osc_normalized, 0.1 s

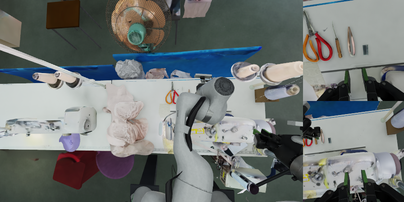R 528 -278 368, 34 1 -94, 0 -100 -1, 28. L 682 -84 131, -6 4 -100, 0 -100 -4, 28. Camera 625 113 912, 6 9 -99, 0 -100 -9

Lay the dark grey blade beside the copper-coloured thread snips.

done
